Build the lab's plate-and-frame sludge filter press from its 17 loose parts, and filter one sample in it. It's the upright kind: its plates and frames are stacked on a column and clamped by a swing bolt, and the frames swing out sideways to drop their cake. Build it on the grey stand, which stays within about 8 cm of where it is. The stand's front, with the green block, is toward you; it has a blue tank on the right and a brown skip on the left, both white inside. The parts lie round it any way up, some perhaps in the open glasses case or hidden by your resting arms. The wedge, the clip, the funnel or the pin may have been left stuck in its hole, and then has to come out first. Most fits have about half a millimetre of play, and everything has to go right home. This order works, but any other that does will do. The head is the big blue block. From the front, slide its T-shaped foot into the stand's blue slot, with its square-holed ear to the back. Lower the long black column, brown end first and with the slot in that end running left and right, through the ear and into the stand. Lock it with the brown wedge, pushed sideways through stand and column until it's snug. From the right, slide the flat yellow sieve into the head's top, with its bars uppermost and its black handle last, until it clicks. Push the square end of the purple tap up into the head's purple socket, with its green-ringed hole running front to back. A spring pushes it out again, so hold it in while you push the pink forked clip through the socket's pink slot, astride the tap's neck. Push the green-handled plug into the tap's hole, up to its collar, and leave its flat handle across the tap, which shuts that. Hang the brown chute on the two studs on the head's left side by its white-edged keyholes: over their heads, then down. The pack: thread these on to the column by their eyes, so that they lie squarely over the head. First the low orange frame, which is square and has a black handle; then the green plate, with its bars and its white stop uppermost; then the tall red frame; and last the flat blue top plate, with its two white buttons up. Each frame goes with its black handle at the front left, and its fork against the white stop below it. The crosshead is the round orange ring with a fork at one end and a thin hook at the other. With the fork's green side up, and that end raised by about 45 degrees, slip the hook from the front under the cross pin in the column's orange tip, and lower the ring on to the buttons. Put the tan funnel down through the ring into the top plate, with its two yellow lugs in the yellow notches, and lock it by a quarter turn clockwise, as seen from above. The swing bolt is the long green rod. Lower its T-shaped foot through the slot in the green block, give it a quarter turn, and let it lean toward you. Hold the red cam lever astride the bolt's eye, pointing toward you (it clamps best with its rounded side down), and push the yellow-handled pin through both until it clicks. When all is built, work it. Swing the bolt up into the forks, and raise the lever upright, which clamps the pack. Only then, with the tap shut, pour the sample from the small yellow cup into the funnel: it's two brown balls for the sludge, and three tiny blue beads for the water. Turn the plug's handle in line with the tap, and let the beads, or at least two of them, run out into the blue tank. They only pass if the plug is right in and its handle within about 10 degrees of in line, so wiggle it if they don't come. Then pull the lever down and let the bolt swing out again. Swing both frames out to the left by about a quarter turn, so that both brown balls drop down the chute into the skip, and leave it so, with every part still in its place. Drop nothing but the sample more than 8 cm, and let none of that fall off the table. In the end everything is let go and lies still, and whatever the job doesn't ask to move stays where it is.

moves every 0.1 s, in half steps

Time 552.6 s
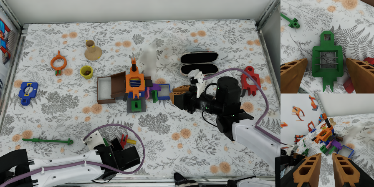C565 R526677332417533545555544571024 L461711288473586542585501553089

L505502507
L502500503
hold
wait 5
L501500502502500499466
L501500502502500499466
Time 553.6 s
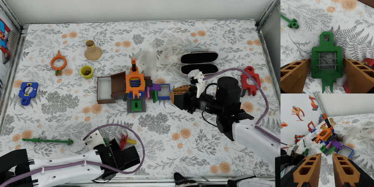C565 R526677332417533545555544571024 L461711289473586543585500553071

L503500500500500497482
L502500499499500498489
L502500499499500498489
L502500499499498498489
L502490499
L502480499
L502460499
L503440498
L502424499
